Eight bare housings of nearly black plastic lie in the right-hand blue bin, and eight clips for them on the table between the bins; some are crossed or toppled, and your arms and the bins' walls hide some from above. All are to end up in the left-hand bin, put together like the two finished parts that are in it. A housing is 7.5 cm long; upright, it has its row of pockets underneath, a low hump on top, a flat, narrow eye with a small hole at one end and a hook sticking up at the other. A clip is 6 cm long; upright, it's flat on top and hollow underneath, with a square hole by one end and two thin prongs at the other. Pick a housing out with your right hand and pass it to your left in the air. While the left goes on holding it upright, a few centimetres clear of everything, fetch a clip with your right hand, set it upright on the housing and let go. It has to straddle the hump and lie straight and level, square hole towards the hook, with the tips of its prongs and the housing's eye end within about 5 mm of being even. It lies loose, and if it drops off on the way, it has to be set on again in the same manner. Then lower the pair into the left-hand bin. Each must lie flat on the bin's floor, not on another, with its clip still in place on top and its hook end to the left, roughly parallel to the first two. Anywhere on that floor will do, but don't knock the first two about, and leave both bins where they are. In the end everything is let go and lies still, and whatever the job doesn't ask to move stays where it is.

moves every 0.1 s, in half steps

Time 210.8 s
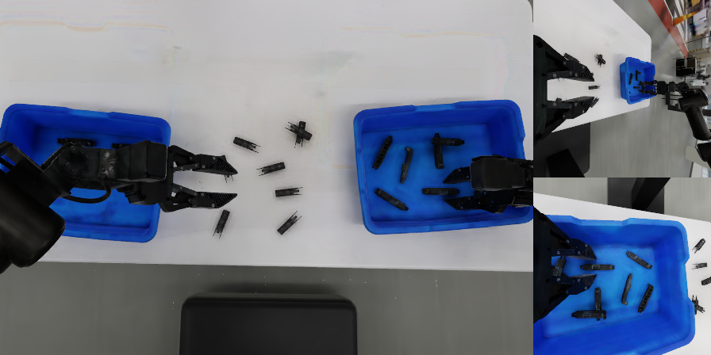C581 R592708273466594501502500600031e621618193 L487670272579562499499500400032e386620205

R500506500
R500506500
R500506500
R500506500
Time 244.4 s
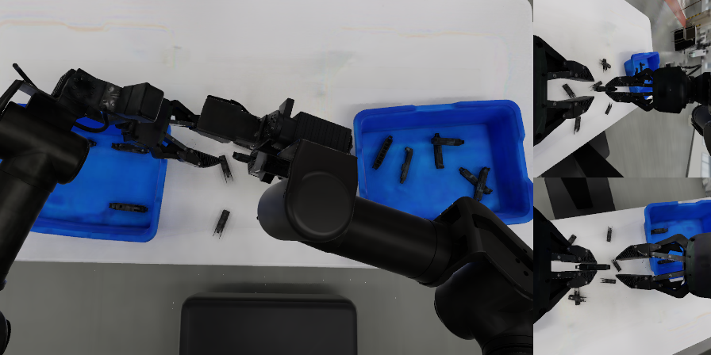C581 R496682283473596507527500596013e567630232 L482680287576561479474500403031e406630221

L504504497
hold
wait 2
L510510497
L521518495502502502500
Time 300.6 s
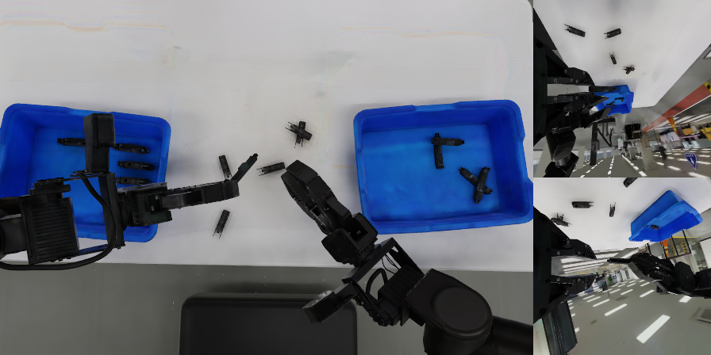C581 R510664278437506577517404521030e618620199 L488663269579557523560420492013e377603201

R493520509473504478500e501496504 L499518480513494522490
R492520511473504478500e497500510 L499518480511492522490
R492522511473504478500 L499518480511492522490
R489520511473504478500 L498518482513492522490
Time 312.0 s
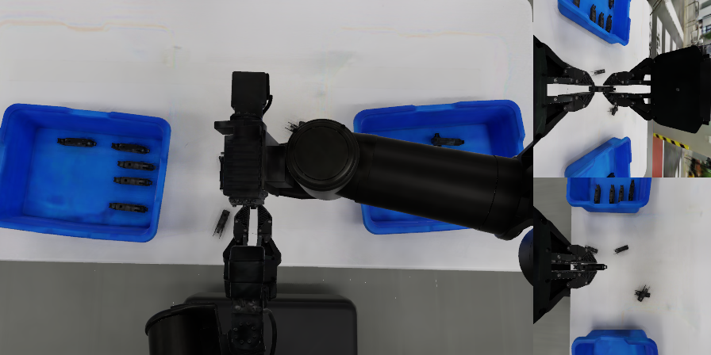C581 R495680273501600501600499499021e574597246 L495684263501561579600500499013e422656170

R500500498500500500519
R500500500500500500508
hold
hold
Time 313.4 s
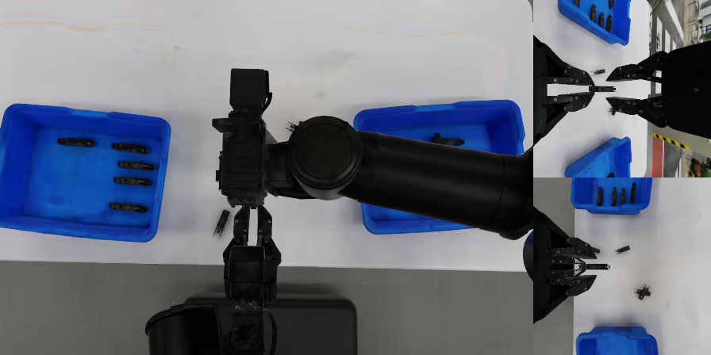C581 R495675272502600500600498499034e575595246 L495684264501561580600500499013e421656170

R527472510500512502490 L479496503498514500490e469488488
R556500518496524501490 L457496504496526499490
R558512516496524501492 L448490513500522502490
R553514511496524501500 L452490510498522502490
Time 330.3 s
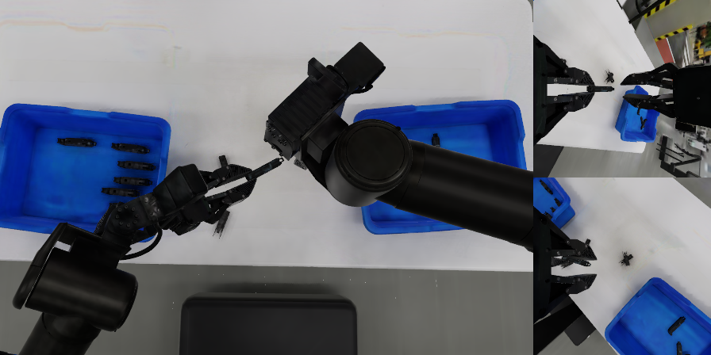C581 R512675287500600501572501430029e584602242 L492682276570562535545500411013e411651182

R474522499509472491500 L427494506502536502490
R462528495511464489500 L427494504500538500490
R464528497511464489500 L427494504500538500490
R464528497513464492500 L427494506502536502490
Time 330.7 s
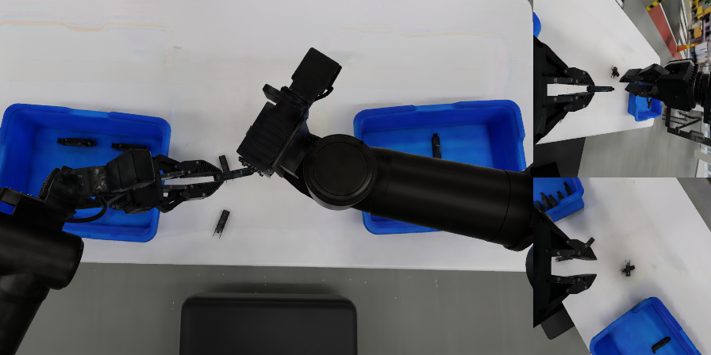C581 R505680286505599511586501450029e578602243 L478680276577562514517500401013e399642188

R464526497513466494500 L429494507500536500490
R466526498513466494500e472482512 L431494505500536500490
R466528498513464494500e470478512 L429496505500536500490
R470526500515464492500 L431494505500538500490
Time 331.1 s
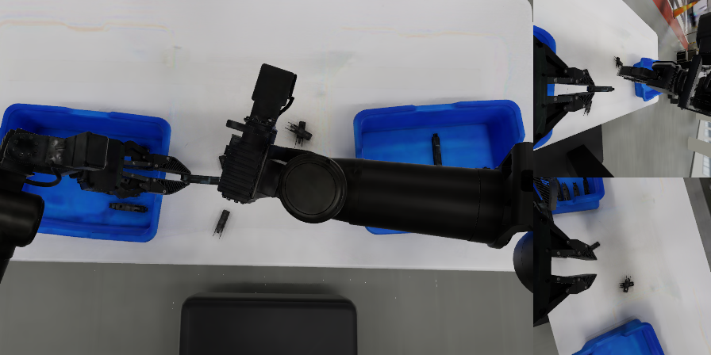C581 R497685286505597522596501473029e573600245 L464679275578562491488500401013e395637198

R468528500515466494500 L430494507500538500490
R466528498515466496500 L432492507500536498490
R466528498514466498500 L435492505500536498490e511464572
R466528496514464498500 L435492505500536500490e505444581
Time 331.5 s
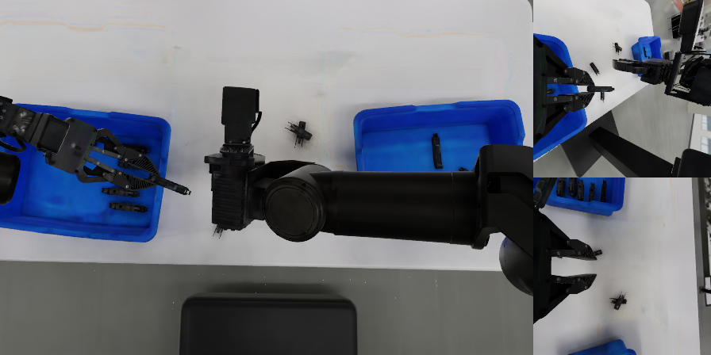C581 R491690286501594533600501495029e569600246 L452678275574561472464501407013e398632209

R470526496512468498500 L433494505500534502490
R484518498506480499500 L455496506500520502490
R482518500508480501500e498514498 L475504505499506506490
R476520501512474502500e499520496 L494504499
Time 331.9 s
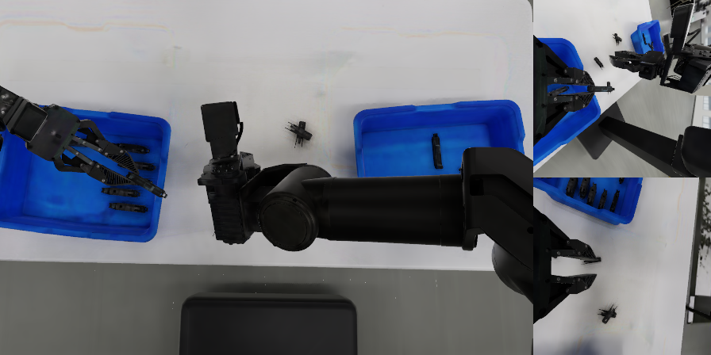C581 R484694287493591541599500517029e567601246 L443677276568561460450500414013e398621221

R481522491506480501500 Le493482507
R491522495502488500500 Le491478509
R492522497502492500500 L494502499
R497522496502492500500
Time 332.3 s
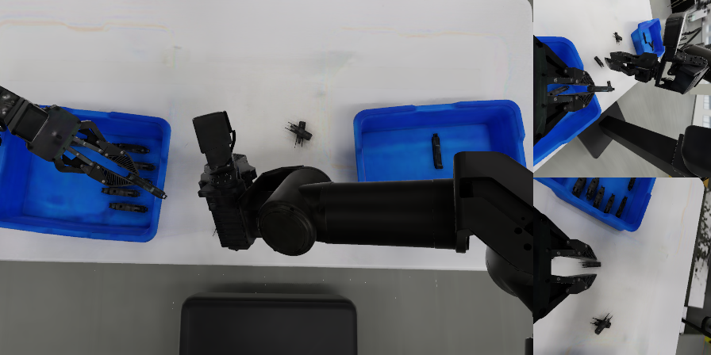C581 R481697286488589544597501526029e566604246 L443677275568562460449500414013e397619222

R495520495502494500500e501522494
R496518497500494498500e501524492
R495520495500494500500 L500496502e493480507
R494516499 Le493478509
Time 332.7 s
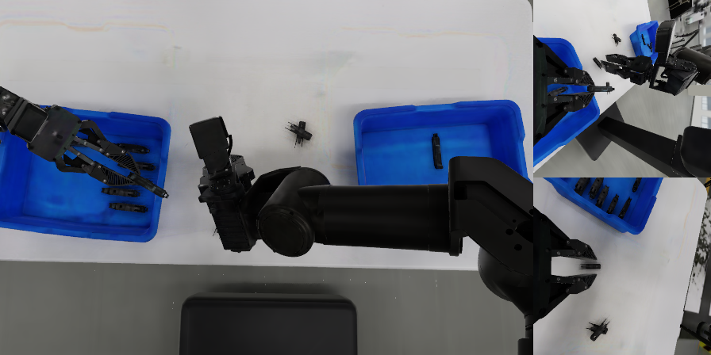C581 R480700286486588545595500530029e566607245 L444677275569561460450500414013e396618222

R499512496500496502500 L494500499
R501508496
R504506497
R503504496
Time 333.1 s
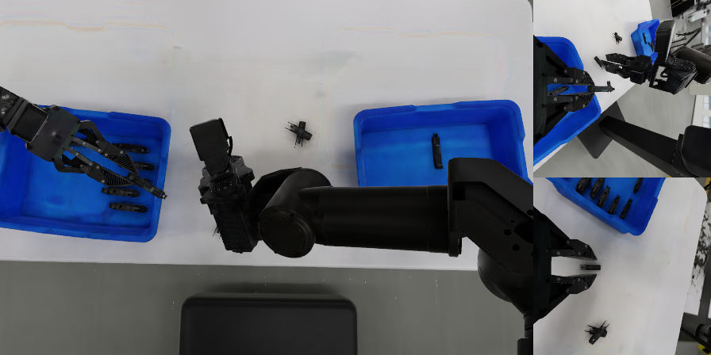C581 R480701286485588545595500531029e566607244 L443677275568561460449500414013e396617223

R503504496
R503504496
hold
hold
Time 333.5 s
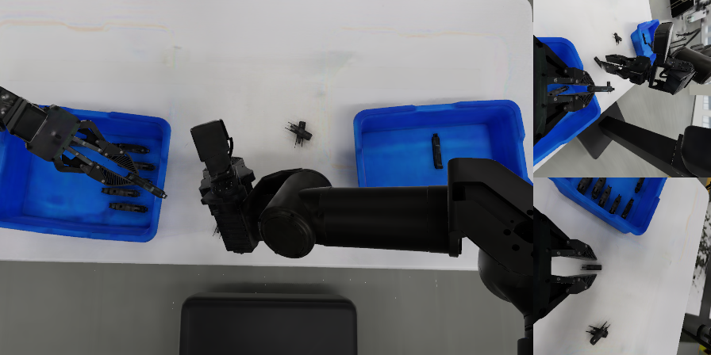C581 R480701285485588545595500531029e566608244 L443677275568561460449500414013e396617223

hold
hold
R500516502
R500534502
R500536498
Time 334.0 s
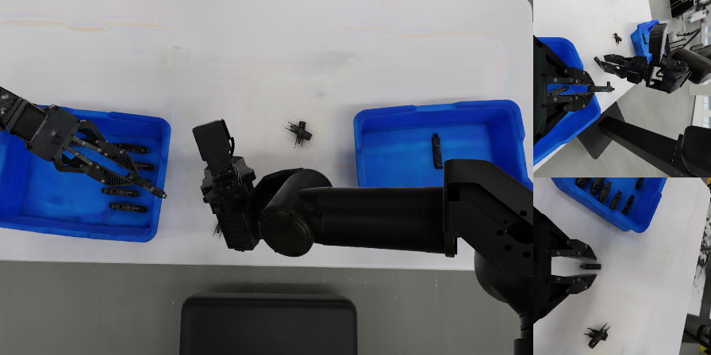C581 R480705286485588545595501532029e565609244 L443677275568561460450500414013e396616223

R501530496
R498520498e497528490
R498516498e500528488 Le499486508
R498508498 Le499486508
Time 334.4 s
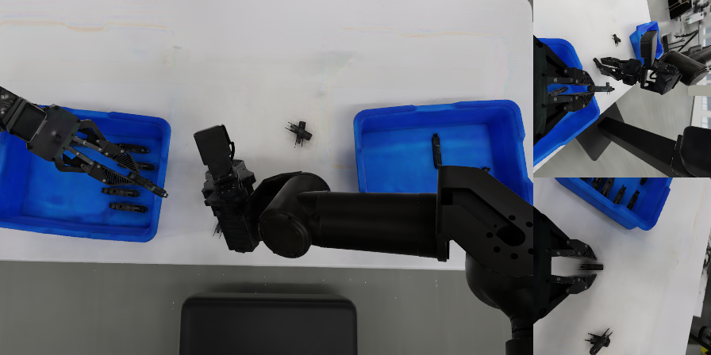C581 R480709286485588544595500532029e565613242 L444676276569561461450501413013e396615223

L496504499
R500500502500502500471
R500500500500502500471
R498500500500502500480
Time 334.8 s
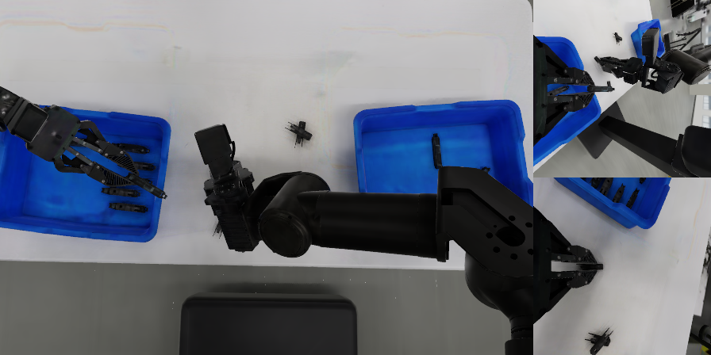C581 R480709286485588545595500531013e565613242 L443677275568561460449500414013e396615224

R498500500500500500488
R498500500500500500488
R500500500500500500488
R503478496500498500490
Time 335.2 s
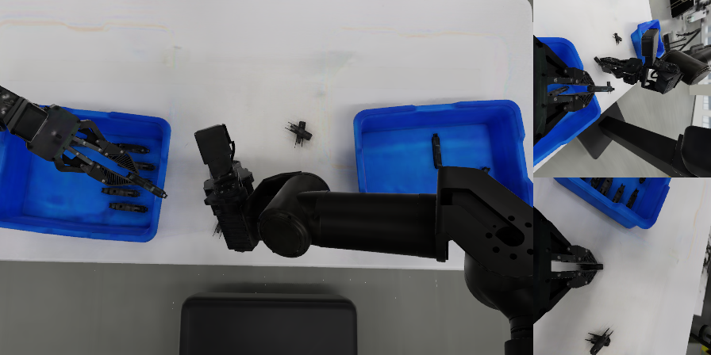C581 R480708285485588544595500531013e566613242 L443677275568561460450500414013e396615224

R505456495500494500490
R515438490500482500490
R528434484500472500490
R523454491502480500490e547476498
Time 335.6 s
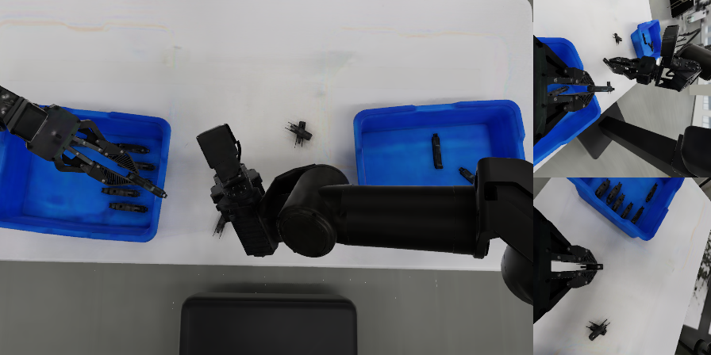C581 R484698282480589541590500543013e573606244 L443677275568561460450500414013e396615224

R521462493502482498490e541482495 L531504498e499488506
R521462479498476500490 L559508498e501486508
R526452483500474500490 L571512493
R519466496502486500490 L545508496
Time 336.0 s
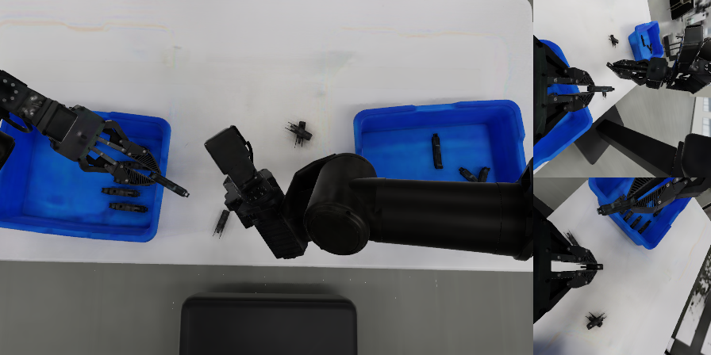C581 R488691279474589537582500557013e581600243 L454678276569561461450501413013e396613225

R517468492502486500490 L547508496
R522462483500478500490 L559510498
R528452486502474498490 L577510494
R517468494502484498490 L547506494
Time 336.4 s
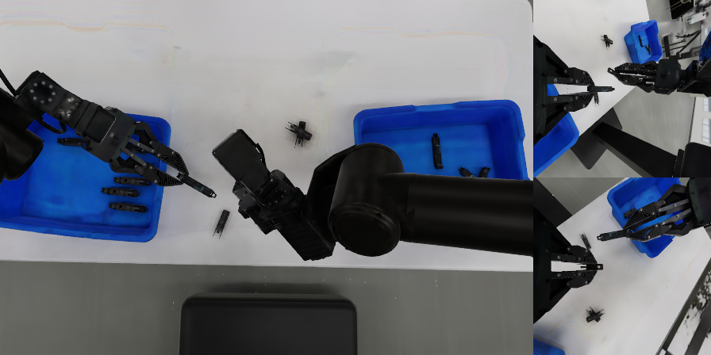C581 R492684275469589533573500568013e587593242 L465680276569561461450501413013e398614227

R517468492502484500490 L545508496
R522462485500478500490 L559512500
R530452486502476498490 L577510494
R517468494502486500490e524484489 L547506496
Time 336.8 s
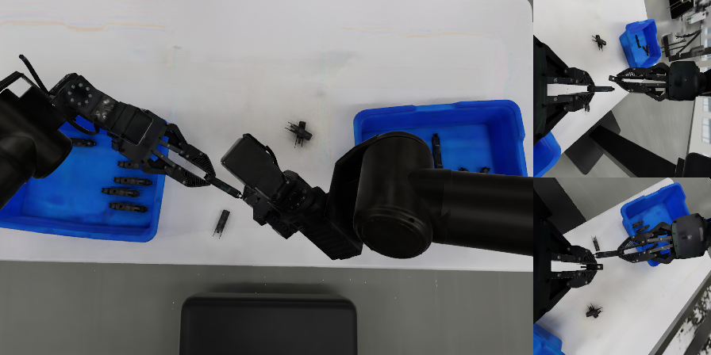C581 R496677272465589528563500578013e592587240 L476682275569561461450501413013e401615229

R517470492502486500490e522488489 L543506498
R518468484500482500490 L551510499
R520464488502482500490 L557508494
R515468494502484500490 L545508496
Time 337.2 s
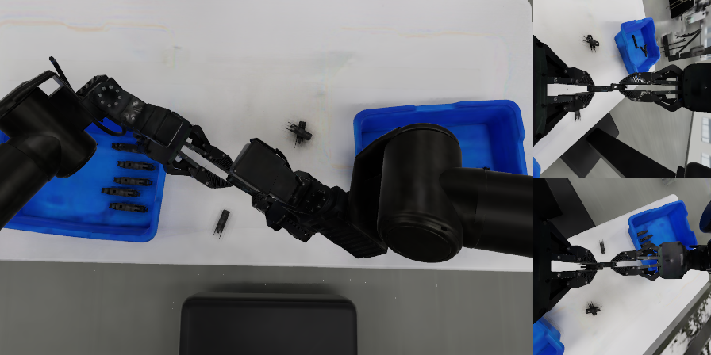C581 R499672269461589524553501585013e596584238 L486683275569561461450500413013e405616231

R513480496500490498490 L528506500
R501498504 L514502498
R495512505
R494518503
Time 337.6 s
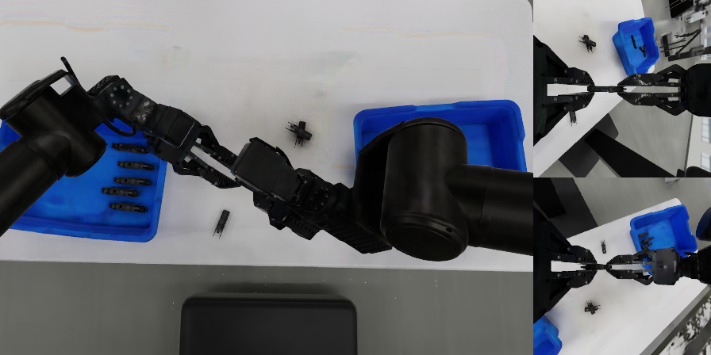C581 R499671269461589523550500586013e596583237 L488683275569561460450500414013e406617232

R496520501
R496518501
R496516501
R496516501
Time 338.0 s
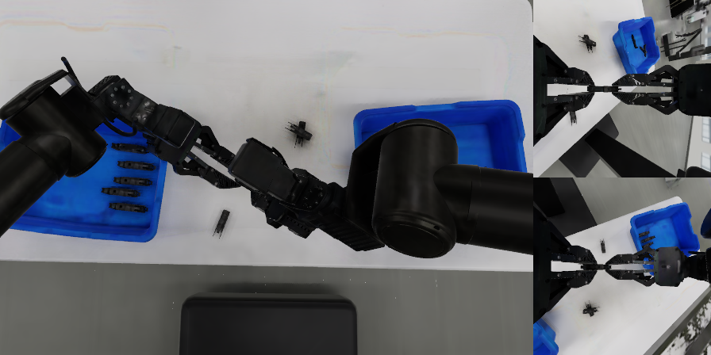C581 R498674270461589523550500586013e595585238 L488683275568561460450500414013e406617232

R496514501
R498508500
R500504498
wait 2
R498506502500500502490
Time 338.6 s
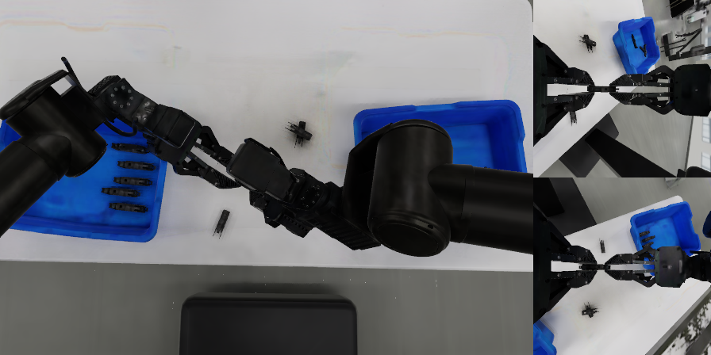C581 R498676270461589523550500586013e594586239 L488683275568561460450500414013e406617232

R496510503502502502490
R498512502
R498510500
R498508500
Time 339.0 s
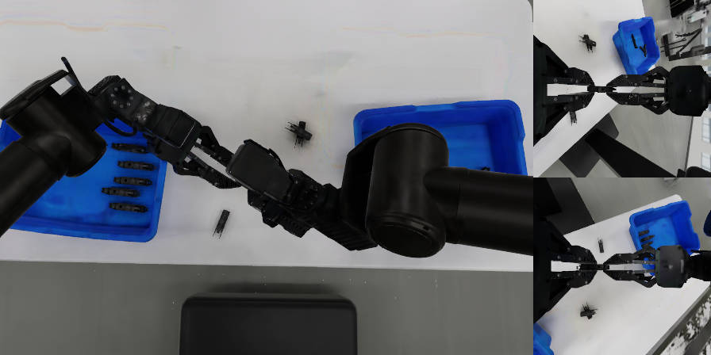C581 R497677271461589524551500586013e594587239 L488683275568561460450500414013e406617232

R500506502
R500508500
R500506500
R500506500
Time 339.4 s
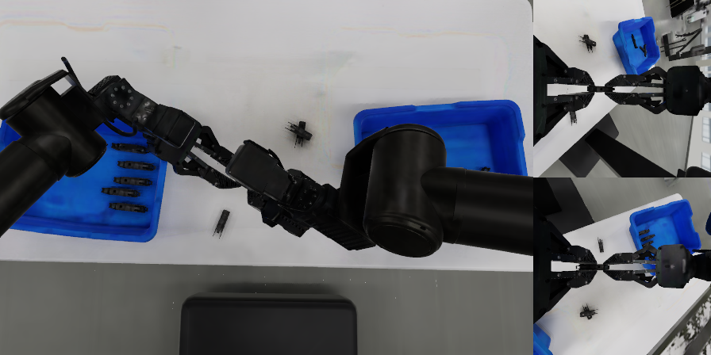C581 R496678271461589524551500586013e594588239 L488683275568561460450500414013e406617232

R500504500
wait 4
R500502500500500500522
R500502500500500500522
R500500500500500500519
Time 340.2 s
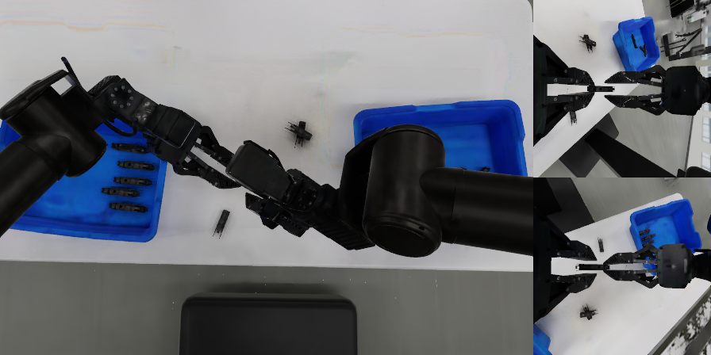C581 R496679271461589524551500586029e594588239 L488683275568561460450500414013e406617232

R500500500500500500508
hold
hold
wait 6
R504490499
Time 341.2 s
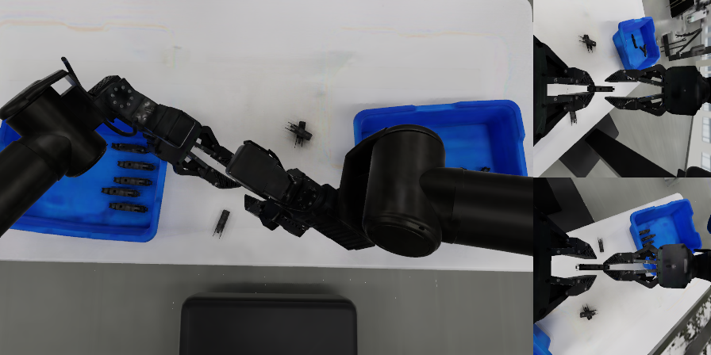C581 R497679270461589524551500586034e594588239 L488683275568561460450500414013e406617232

R509478495
R517464494
R519454494
R541476508498508498500 L473500505500494502490
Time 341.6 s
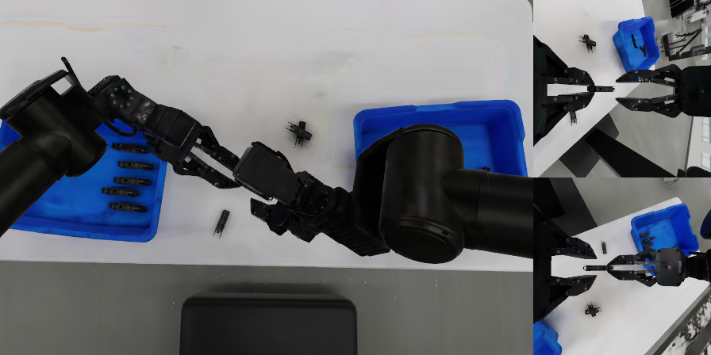C581 R500673269461589523552500586034e597585237 L488683275568561461450500413013e405616231

R560500520497518494500 L446500509501490504490
R571516526495524491500 L432500513503486504490
R570518523493522491500 L438496510503486504490
R573518524493522491500 L436496510501486504490
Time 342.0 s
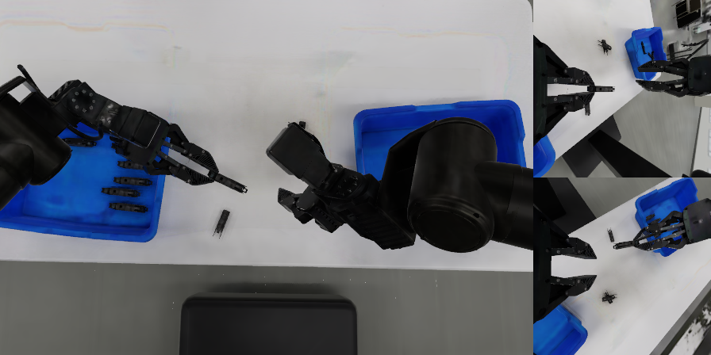C581 R511675272468592524562501578034e602584234 L476683277569564468457500410013e398614227

R571518526495522491500e523514481 L436498510501488504490
R572518524493522491500e523516481 L438498510501486504490
R568518521491522495500 L438496508501486504490
R569518525493522495500 L436496508501486504490
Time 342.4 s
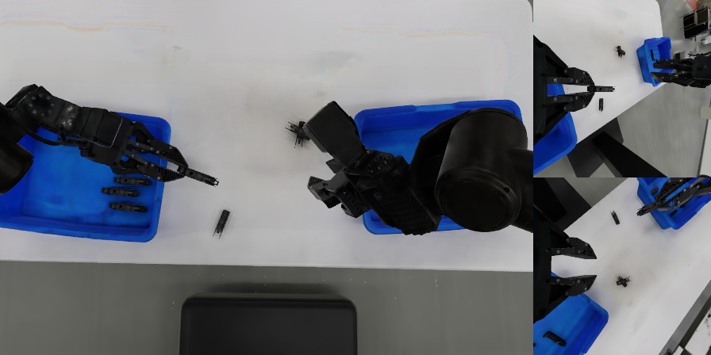C581 R525679277477594524574500568034e606586231 L463683279570567475466500406013e391610222

R572518524493524493500 L438498510501486504490
R572522520491524493500 L436498510501486506490
R572520520491522493500 L438498510501486506490
R572520522491522493500 L436496510501486504490e479496473
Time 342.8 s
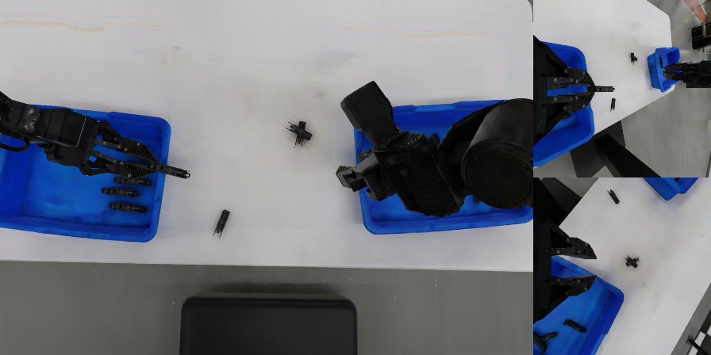C581 R541683282486597521584500554034e608587229 L448683282569571484477500403013e386607216

R572520522493522495500 L436496512501486504490e483498476
R572518524493522495500e509512491 L434500509501486506490
R572520520491524495500 L434504509501486506490
R570518521490524497500 L436508510501486506490
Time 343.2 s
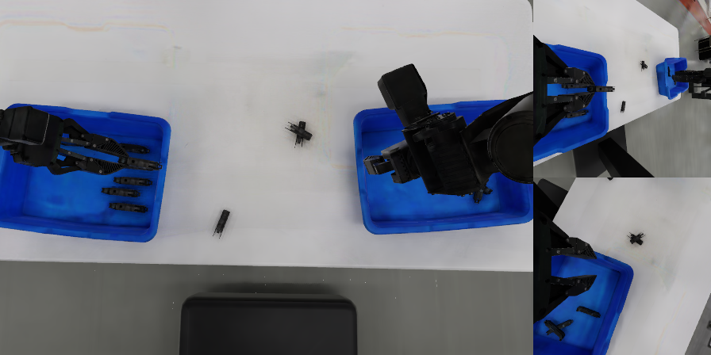C581 R553687286492598517591500542034e609588228 L437682284567574490485500401013e383606212

R572518522490522497500 L436510510499486506490
R572520520490522497500 L438514510499488504490
R570520519488522496500 L438520510501488504490
R568520519488522496500 L438524508499486506490
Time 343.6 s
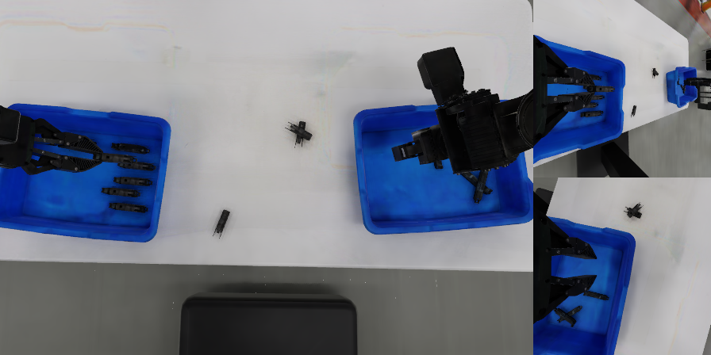C581 R569691291497599510597501525034e608589229 L423686286564576497495500400013e382606210

R568522521490522497500 L438526508499486506490
R566522519490522497500 L443528506499488504490
R558520516490520497500 L451528506499490504490
R541514511494514499500e485518510 L467520504500494502490
